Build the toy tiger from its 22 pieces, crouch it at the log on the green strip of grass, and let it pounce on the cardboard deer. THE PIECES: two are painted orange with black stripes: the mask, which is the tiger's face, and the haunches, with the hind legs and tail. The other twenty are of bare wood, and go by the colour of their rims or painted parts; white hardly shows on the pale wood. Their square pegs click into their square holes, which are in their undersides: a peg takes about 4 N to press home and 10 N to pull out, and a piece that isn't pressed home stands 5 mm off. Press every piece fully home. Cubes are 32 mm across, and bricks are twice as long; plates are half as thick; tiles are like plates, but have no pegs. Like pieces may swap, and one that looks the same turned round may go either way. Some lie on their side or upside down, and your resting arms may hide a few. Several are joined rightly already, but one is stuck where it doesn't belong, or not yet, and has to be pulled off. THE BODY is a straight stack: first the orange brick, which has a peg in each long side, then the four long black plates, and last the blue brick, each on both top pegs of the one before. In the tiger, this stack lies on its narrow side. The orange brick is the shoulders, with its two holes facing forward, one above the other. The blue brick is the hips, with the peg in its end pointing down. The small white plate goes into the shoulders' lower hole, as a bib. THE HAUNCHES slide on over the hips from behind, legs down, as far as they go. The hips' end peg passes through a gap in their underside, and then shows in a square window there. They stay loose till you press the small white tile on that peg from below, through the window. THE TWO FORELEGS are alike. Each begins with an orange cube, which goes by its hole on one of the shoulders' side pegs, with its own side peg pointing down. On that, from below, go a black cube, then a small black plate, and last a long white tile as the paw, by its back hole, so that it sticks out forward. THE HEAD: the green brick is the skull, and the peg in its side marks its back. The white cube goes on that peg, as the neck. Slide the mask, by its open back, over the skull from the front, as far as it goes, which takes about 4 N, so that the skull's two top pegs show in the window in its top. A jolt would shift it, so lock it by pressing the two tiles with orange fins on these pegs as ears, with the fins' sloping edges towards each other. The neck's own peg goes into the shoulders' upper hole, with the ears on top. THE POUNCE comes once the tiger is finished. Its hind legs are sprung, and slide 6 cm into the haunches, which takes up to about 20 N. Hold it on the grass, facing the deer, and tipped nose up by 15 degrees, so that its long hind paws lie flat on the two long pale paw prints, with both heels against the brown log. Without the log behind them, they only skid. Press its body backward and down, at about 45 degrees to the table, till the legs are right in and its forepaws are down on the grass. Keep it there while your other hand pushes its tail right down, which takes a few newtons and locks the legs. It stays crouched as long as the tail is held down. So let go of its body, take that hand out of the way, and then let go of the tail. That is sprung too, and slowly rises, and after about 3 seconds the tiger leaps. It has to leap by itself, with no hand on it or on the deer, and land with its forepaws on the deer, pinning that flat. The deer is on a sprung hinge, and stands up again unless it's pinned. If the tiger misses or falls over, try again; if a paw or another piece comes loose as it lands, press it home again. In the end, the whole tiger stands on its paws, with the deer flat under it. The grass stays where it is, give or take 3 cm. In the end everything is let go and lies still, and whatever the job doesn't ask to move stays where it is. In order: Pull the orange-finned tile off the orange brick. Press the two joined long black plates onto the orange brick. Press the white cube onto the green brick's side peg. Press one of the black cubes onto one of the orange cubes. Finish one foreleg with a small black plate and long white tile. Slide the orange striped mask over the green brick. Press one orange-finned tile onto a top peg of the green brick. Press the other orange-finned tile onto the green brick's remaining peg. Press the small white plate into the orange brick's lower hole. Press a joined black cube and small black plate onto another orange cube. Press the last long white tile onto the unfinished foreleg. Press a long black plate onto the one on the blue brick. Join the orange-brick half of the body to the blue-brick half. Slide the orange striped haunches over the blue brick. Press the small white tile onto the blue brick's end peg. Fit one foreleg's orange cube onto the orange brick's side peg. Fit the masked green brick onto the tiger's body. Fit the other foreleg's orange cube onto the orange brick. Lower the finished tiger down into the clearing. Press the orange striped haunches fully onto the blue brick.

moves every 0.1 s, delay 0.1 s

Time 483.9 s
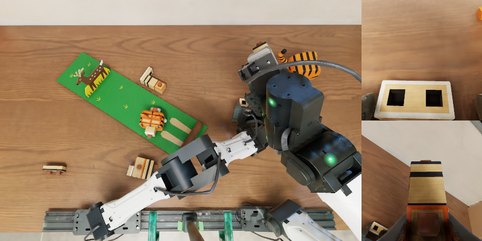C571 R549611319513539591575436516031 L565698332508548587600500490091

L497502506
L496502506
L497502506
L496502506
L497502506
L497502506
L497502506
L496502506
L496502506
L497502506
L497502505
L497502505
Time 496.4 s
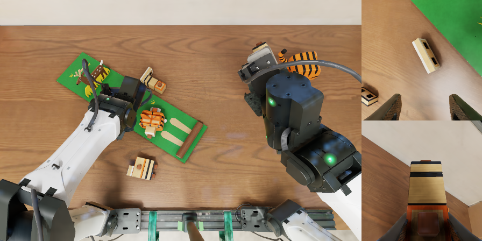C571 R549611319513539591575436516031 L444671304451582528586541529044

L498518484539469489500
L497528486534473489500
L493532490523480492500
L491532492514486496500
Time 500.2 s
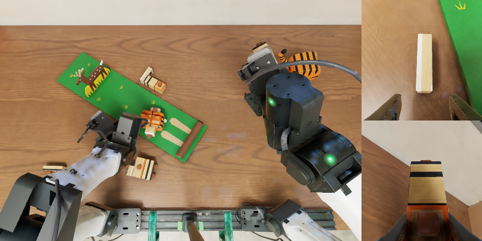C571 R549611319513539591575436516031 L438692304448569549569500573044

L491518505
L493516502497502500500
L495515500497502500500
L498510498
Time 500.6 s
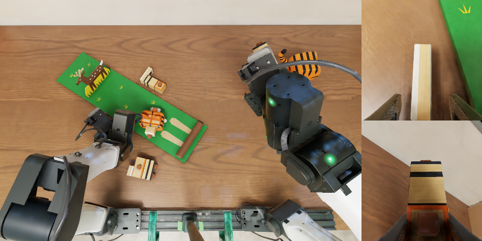C571 R549611319513539591575436516031 L434696308448569550569500573044

L499507496
L500505496
L500504496
L501504495
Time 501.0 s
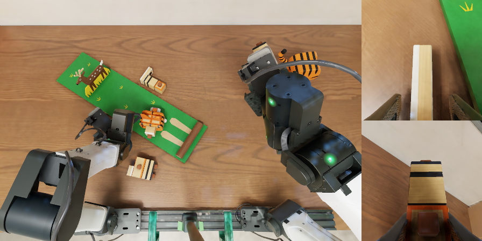C571 R549611319513539591575436516031 L434697308448570549569501572044

L501504495
L501504495
L500504495
L500504495
L501504495
L501504495
L501504495
L500504495
L500504495
L501503497
L501502498
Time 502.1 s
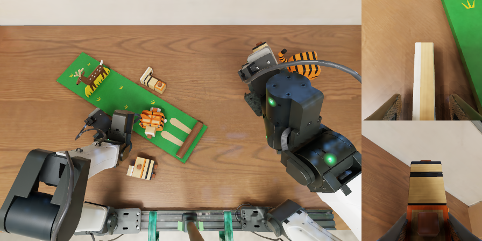C571 R549611319513539591575436516031 L434698307448570549569501572044

L501502498
L501502498
L501502498
L501502498
L501502498
L500502498
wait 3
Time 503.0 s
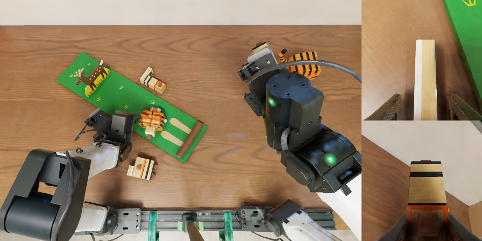C571 R549611319513539591575436516031 L434698307448570549570501572044

hold
R490505503500500503490 L500500500500499500460
R480510506500500506490 L500500500500499500460
R461521509499500512490 L500500500500499500480
R446530509497500517490 L500500500500500500485
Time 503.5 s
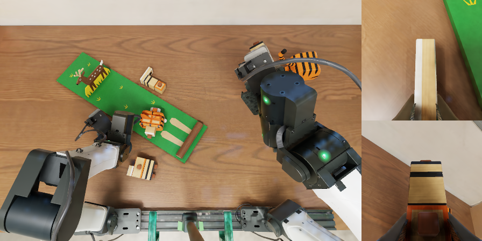C571 R544613321512540591578439517031 L434698307448570549570501572015

R436538505496501520490 L500491500500500500485
R432541502497502522490 L500482500500500500485
R432540495498504524490 L506466510497505499490
R434542489497505523490 L513453525496510497490
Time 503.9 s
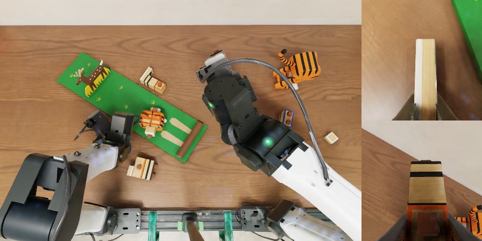C571 R524625323502545589585453522031 L434697304448573544570506571015

R440543484497506522490 L527442549493524493490
R444541481497506521490 L537439559488535491490
R452536480498506519490 L544436556485545489490
R458533480498505517490 L547435550485551487490
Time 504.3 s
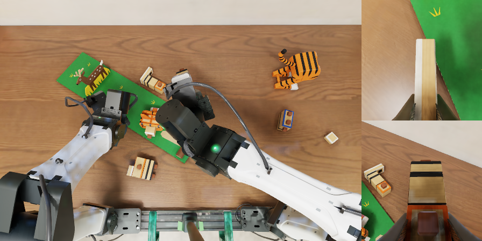C571 R503640317495549587593471522031 L440682313461583541583513554015

R468524492499505513490 L548436539487555486490
R476518504500505510490 L549435531490558484490
R484509512501504506490 L550442524496560482490
R487502515501502504490 L550450522500560479490
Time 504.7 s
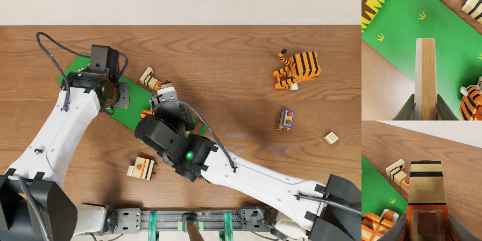C571 R493650315492551586596482520031 L451663323493594534600506505015

R492498510501501503490 L550469520505560477490
R496497507 L550482521510559475490
R497499503 L546489518514556475490
R497499502 L543488517517552474490
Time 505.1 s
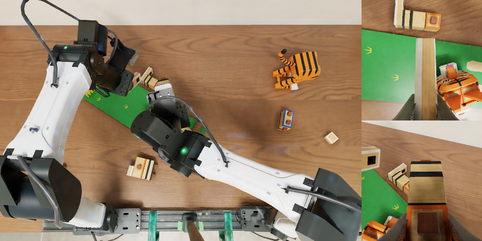C571 R491650317492550586597484519031 L464659330534591524583483447015

R497499503 L537483516521545475490
R497499502 L532479516523540475490
R497499502 L526477515523532477490
R497499502 L522476515522527479490
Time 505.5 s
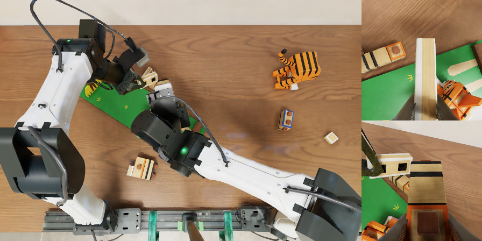C571 R491650318492550586597484519031 L472660333558579517555477420015

R497499502 L517477512519520482490
R497499502 L514478511517516485490
R497499502 L510480509513511489490
R498500501 L507481509510507492490
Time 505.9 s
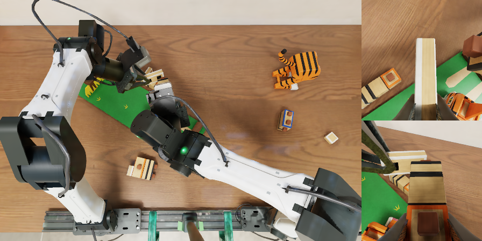C571 R491650318491549586597484519031 L476659335572568514536481409015

L505482508508504494490
L503484507506502495490
L503485507505502495490
L502485507505501496490
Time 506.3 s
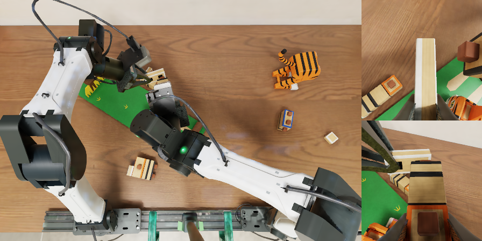C571 R491649318491549586597485519031 L477658336574566514533483407015

L503485507505501496490
L502485506505501496490
L502485506505501496490
L502485506505501496490
L502485506505501496490
L502485506505501496490
L502486506505501497490
L502490504504501498490
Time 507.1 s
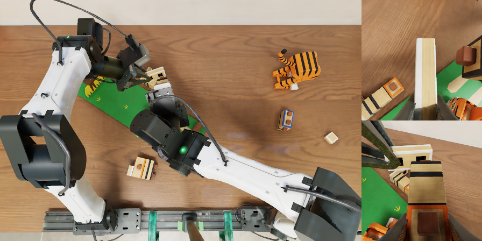C571 R491650318491550586597485519031 L477656337575564515532485407015

L502494502
L501496501
L501496501
L501496501
L501496501
L501496501
L501496501
L501496501
L501497500
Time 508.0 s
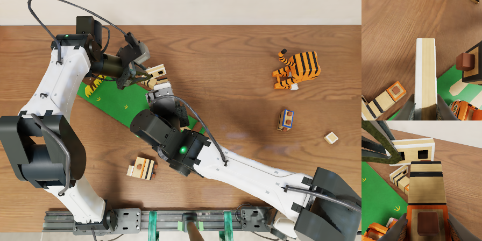C571 R491650318491550586597485519031 L477655338576563516531486406015

L500498500
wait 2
R500499502
R499499505500501501490
R499499507500501502490
R500500508
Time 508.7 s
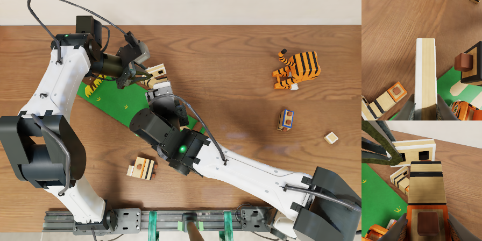C571 R490649319491549587597486518031 L477655338576563516531487406015

R500501508
R499501507
R498502506
R498501506
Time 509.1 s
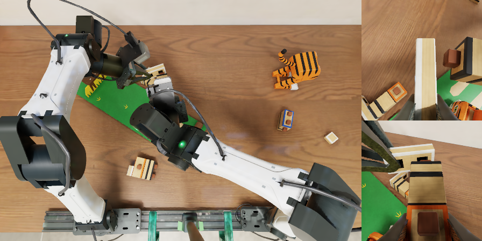C571 R490649321491549587598487517031 L477655338576563516531487406015

R499501506 L502499498500501499490
R500501506 L503498498
R500501505 L504498497499501498490
R500500504500499499490 L504498496
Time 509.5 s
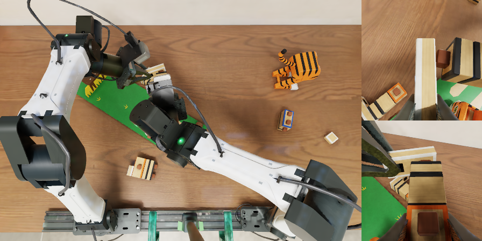C571 R489650323491549587598488517031 L477654338576562516531487406015

R500500503 L504499496
R500501503 L504499496
R500501503 L505499496
R500501503 L505499496
R501501502 L505499496
R501501503 L505499496
R501501503 L505499496
R501501502 L504499496
R501501502 L503499497
R501501502 L503499497
R501501502 L503499497
R501501502 L502499497
R500501502 L502499497
R501501502 L503499497
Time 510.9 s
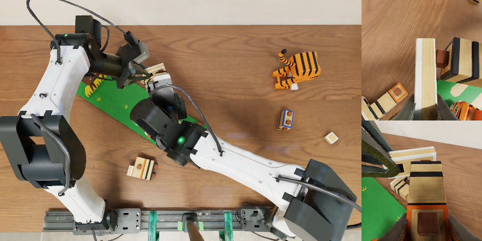C571 R489649324490549587598488518031 L477654338576562517531487406015

L503499497
L503499497
L503499497
L503499497
L503499497
L503499497
L503499497
L503499497
L503499497
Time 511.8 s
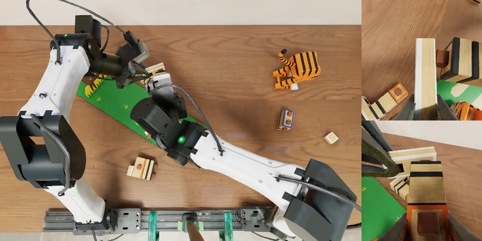C571 R489649324490549587598488518031 L477654338576562517531487406015

R500499500501500499490 L502500497
R500497500 L501502497499501500490
R496505497499498498490 L504496498501502498490
R492513494497496497490 L507490498502502497490
R489521490495494496490 L510485499504503495490
R486527487493492496490 L512479499505504494490
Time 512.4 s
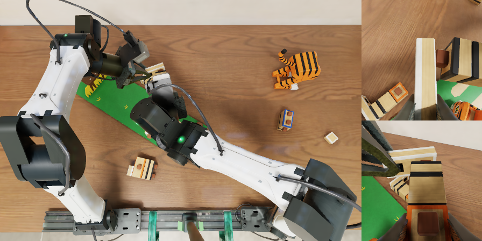C571 R489650324490549586597487519031 L477654338576562517531487406015

R485530484492491496490 L514475498506504493490
R484535480490489495490 L517470499508505492490
R486533481487487495490 L516470499508505492490
R489531482485486494490 L516470498507505491490
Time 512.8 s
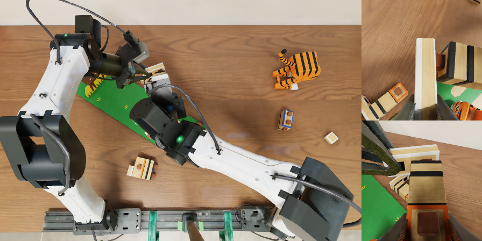C571 R489651324490549587597486519031 L477654338576562517532487406015

R489528482482484495490 L517470498507505491490
R490526482480482495490 L517469499508505491490
R494518487481483496490 L515474498506505492490
R497511491483484496490 L513478498504504493490
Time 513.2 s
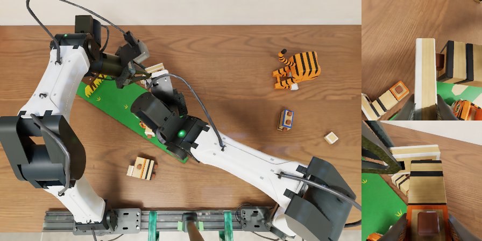C571 R489650325487556582596486524031 L477655338575564517532488406015

R501499499491491499490 L509489497502503495490
R506487507499498501490 L504500496499502498490
R506489506 L507498494499503497490
R505490506 L509497493499503496490
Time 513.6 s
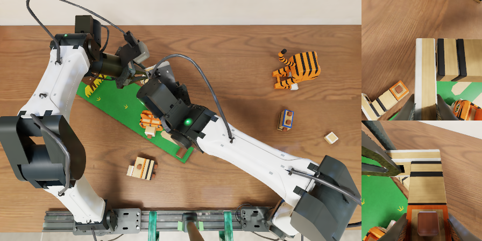C571 R489649327482562576594488532031 L477655338575563517532487406015

R506489509503503501490 L514496490498505494490
R507488513504505502490 L519494486498506492490
R509486516505507502490 L524491482497508490490
R511484520506508502490 L529489477496510488490
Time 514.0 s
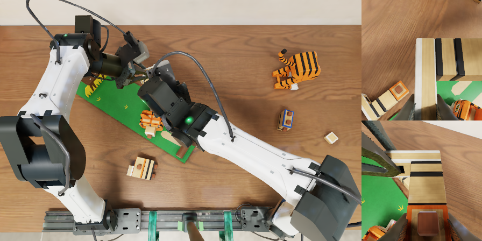C571 R489649327482563576593487533031 L477655338576563517532487406015

R510485519506508502490 L528490478497510489490
R510486518506508502490 L528490478497509489490
R507489512504506502490 L519494485498506493490
R505492506502504501490 L510498492499503496490
R502494501501502501490 L502501498499501499490
R500497496500500500490 L494504503500498502490
R499498494 L492505504500498503490
R499498492499499500490 L490505505500497504490
R499498492 L491505505500497504490
R499498492 L493505504500498504490
R499498493 L493505504499498504490
R499498492 L493505504499498504490
R499498493 L493505505500498504490
R499498493 L493505505500498503490
R499498493 L493505505500498503490
R499498493 L493505505500498503490
R499497493 L493505505500498503490
R499497493 L493505504500498503490
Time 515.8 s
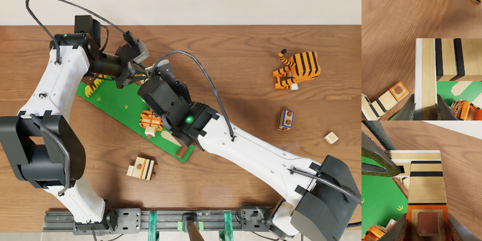C571 R489649327482563575593487534031 L477655338576563517532487406015

R501497495 L493505504500498503490
R501497496 L493505504500498503490
R501497495 L493505504500498503490
R501497495 L493505504500498503490
R501498495 L493505504500498503490
R501497495 L493505504500498503490
R501498495 L493505504500498503490
R501498495 L493505504500498503490
R501498495 L494504504500498503490
R501498495 L494504503500498503490
R501497496 L494504503500498503490
R501498496 L494504503500498503490
R501497496 L494505503500498503490
R501497496 L494504503500498503490
R501497496500500501529 L494504503500498503490
R501497496500500501529 L495504503500498503490
R501497496500500501523 L495504502
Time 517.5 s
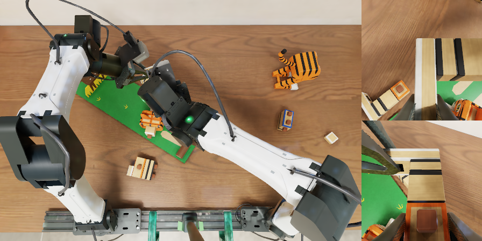C571 R490649327482564575593487534058 L474656340573565519534489407015

R499496497 L502500498
R500495497 L505499497498501498490
R499495497 L506498497499502497490
R499495497 L506498497499502497490
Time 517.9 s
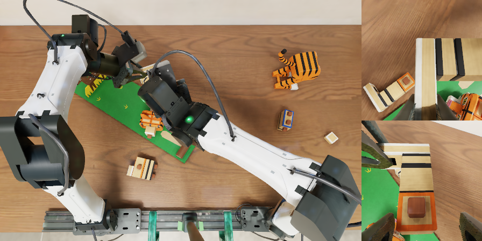C571 R490649327482564575593487534059 L473656340571567520535490407015

R499495497 L506497497499502497490
R502488488 L506497497499502496490
R504481479 L506497497499502496490
R521472472501506502500 L511503504499501498490
R539469471501513502500 L516509511499501499490
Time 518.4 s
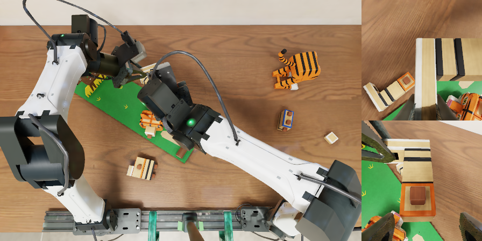C571 R491646323482566573593487534059 L473656340571567520536490407015

R559475479502522502500 L526521522498500501490
R568481487503528503500 L536532529497499502490
R568489492504528502500 L548541533496498503490
R564492494504528502500 L553544534496496504490
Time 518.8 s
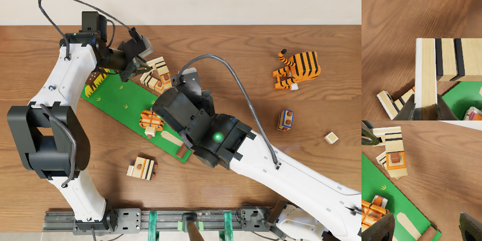C571 R511637313498567575598487515059 L479664351568569525538496408015

R556493496505525501500 L555544533496494503490
R548493496505521501500 L556543531497493503490
R538495497505517501500 L555541525497493502490
R532497498505514500500 L554539522497493501490
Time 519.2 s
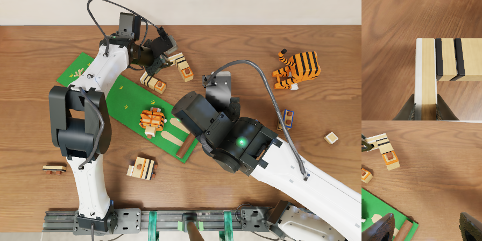C571 R524635311512565575599487496059 L493676363563571531543501410015

R521500500504509500500 L550535516498493500490
R514502501503506499500 L546532512498494499490
R510503502502504499500 L535531505497496499490
R508503502502504498500 L527531502497497499490
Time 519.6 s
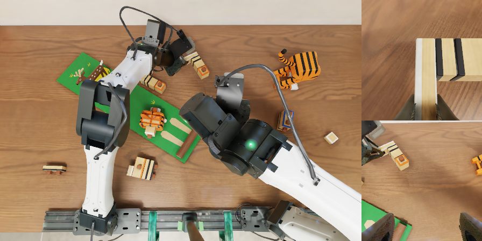C571 R529634310516564575599488489059 L506686370560571537550503413015

R508503502501503498500 L519528498497499499490
R508502502501503498500 L515525495497500499490
R507503501501503498500 L514519492497502499490
R507502502501503498500 L514516489496503499490
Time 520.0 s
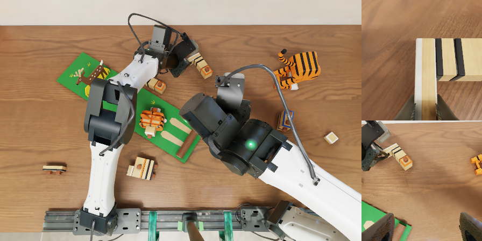C571 R529634310517564575599488488059 L508691373559570541553504416015

R507502502502503499500 L514517487495503499490
R506502502502503499500 L514517487495504500490
R506502502502503498500 L514517487495504500490
R506502502502502498500 L514516487496504500490
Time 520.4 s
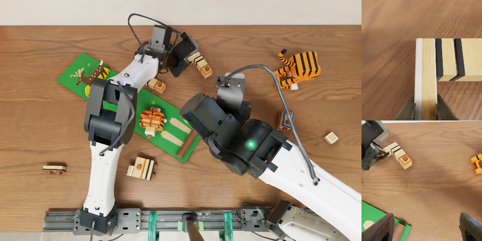C571 R529634310517564575599488487059 L508691373559570541554504416015

R506502502501502498500 L514515488496504500490
R506502502501502498500 L514514488496504500490
R506502502 L514514488496504500490
R506502502 L514514488496504499490
R506502502 L514514488496504499490
R506502502501502498500 L514514488496504500490
R506502502501502498500 L514514487496504500490
R505502502 L514514488496504499490
R505502502 L514514488496504499490
R505502502 L514514488496504500490
R505502502 L514514487496504500490
R505503501 L514514488496504499490
R504503501 L514514488496504499490
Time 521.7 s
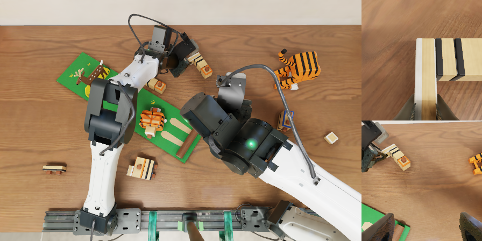C571 R530634310518563575598488486059 L508692373559570541554504416015

R502501501 L514514488496504500490
L514514488496504500490
L514514488496504499490
L514514488496504499490
L514514488496504500490
L514514488496504500490
L514514488496504499490
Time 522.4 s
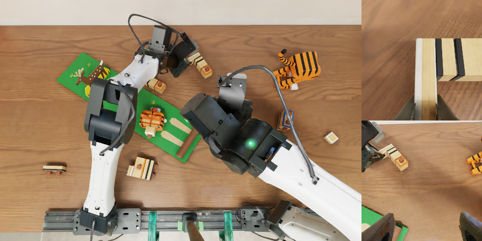C571 R531634310519563575598487486059 L508692373559570541554504416015

L514519488496504499490
L514524487496504500490
L514527487495504500490
L514528485495504500490
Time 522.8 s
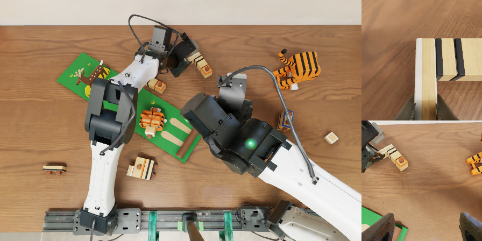C571 R531634310520563575598487485059 L508692374559569541554504416015

L514525486495504500490
L513522485495504500490
L513521485495504500490
L513520485495504500490
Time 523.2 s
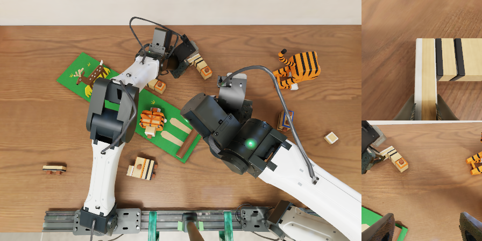C571 R531634310520563575598487485059 L508694374559569541554504416015

L513520485495504500490
L513519485495504500490
L514519485495504500490
L514519485495504500490
L513519485495504500490
L513518485495504500490
L513518485495504500490
L514518485496504500490
L513518485495504500490
L513519485495504500490
L513519484495504500490
L513519484495504500490
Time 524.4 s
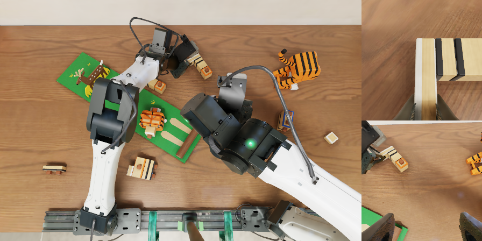C571 R531634310520563575598487485059 L508695374559569541554504416015

L513519484495504500490
L513519484495504500490
L513519484495504500490
L512518485495503500490
L508512489496503499490
L504505495
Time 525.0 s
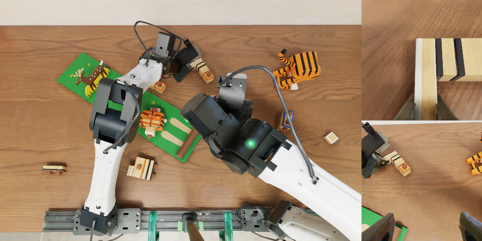C571 R531634310520563575598487485059 L511698371560571538552502415015

L502504496
L502504496
L501504496
L501504496
L501504496
R507506506495501498500 L501504496499501500529
R514512513490503495500 L501504496499501500529
R527524522480504491500 L501503497499501500521
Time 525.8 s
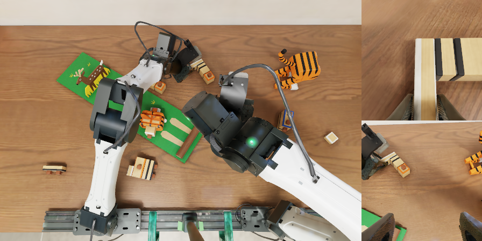C571 R535636312524564573597484482059 L511699370560571537552501415042

R532531530473503491500 L502502498
R541534532468503495500 L495492495
R545536529464502499500 L488484491
R548538522463502505500 L470469486500498501500
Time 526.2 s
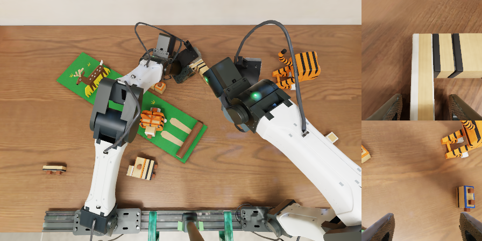C571 R551646320539579548592468479059 L511699369560571536552500414043

R548539518463501510500 L454456482500495503500
R550539511465502517500 L435449482500491505500
R550538508468503521500 L424444486503488507500
R547536501472504526500 L421448480503487509540
